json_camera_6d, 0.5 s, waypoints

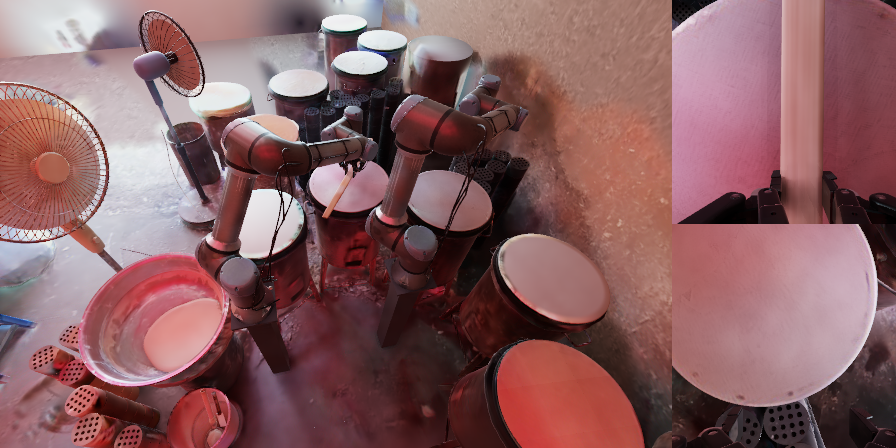R 568 -325 1369, 0 63 77, -74 -52 43, 87. L 67 -235 1437, 0 64 77, 92 30 -25, 34. Camera 1823, 0 -64 -77
{"right": {"position": [0.568, -0.325, 1.369], "rotation": [-0.678, 0.570, -0.465, -0.735, -0.523, 0.431], "gripper": 0.087}, "left": {"position": [0.067, -0.235, 1.437], "rotation": [0.386, -0.708, 0.592, 0.923, 0.298, -0.246], "gripper": 0.034}}

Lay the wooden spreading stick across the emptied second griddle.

{"right": {"position": [0.568, -0.324, 1.369], "rotation": [-0.679, 0.569, -0.464, -0.734, -0.524, 0.432], "gripper": 0.088}, "left": {"position": [0.066, -0.216, 1.459], "rotation": [0.385, -0.707, 0.593, 0.923, 0.295, -0.247], "gripper": 0.006}}
